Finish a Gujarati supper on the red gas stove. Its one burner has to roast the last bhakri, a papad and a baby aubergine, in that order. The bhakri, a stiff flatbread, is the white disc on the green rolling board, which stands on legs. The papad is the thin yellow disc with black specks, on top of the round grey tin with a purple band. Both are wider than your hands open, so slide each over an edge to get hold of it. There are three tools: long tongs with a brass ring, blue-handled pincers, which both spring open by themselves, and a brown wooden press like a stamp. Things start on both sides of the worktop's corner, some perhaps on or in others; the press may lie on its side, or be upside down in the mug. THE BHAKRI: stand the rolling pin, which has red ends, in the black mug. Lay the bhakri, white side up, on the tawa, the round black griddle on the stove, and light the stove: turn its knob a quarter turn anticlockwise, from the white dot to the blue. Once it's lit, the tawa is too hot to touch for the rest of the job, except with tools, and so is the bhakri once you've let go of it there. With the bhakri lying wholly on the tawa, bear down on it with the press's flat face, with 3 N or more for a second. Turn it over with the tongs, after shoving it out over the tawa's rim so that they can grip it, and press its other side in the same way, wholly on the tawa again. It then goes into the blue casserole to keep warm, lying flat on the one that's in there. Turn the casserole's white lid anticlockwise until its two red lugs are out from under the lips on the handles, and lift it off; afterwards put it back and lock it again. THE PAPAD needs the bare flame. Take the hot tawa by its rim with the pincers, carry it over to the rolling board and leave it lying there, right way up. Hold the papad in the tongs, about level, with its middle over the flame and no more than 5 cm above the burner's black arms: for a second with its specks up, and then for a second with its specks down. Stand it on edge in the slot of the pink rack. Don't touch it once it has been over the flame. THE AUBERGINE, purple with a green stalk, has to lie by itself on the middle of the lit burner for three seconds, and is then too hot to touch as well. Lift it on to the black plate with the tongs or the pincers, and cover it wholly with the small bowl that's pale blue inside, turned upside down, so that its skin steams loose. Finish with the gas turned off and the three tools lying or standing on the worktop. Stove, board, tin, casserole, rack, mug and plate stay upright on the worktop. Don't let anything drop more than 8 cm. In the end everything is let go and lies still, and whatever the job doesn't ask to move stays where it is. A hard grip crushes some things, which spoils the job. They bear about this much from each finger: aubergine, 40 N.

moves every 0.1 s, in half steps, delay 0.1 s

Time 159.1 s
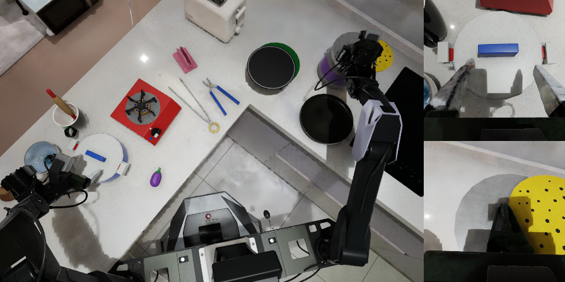C576 R626696387534546582592500462000 L399706286530571564591500458087

hold
R504500499
R506500499
R513500496
R521502495
R523502494
R528502492
R528500492
R528502492
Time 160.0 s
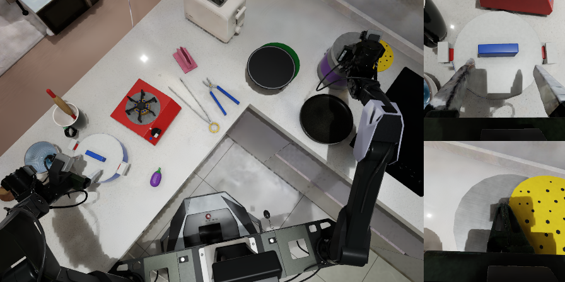C576 R627696387532546583593501463000 L399706286530571564591500458087

R515502494
R507502497
R500502498
R494502499
hold
